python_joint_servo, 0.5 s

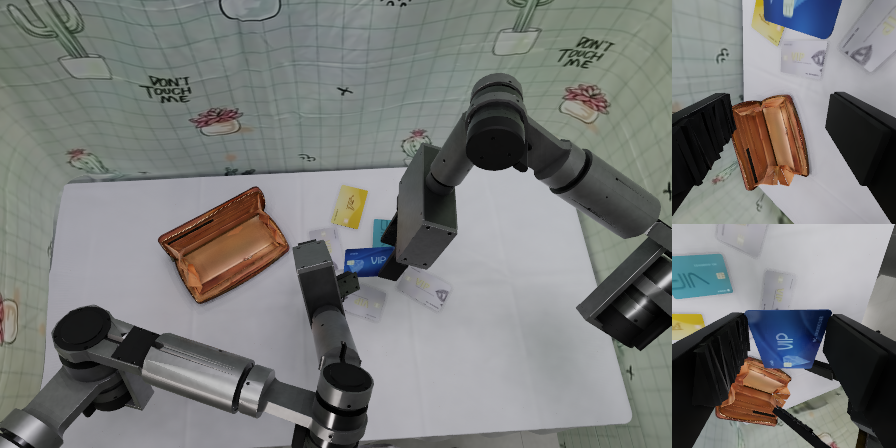R joints -24 83 -123 83 63 -103 -8, 415 -81 169, -23 29 -93, -95 16 28, 53. L joints 5 99 -15 -84 -30 112 -24, 406 37 145, 63 11 -77, -75 -17 -64, 67. Camera 190 14 832, 39 -2 -92, -5 -100 0
right.servo_j([-0.423, 1.443, -2.139, 1.447, 1.107, -1.790, -0.133])
right.gripper.move(0.053)
left.servo_j([0.089, 1.733, -0.263, -1.471, -0.522, 1.951, -0.419])
left.gripper.move(0.067)

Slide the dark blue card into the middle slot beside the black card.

right.gripper.move(0.048)
left.servo_j([0.106, 1.791, -0.064, -1.480, -0.334, 1.969, -0.548])
left.gripper.move(0.066)
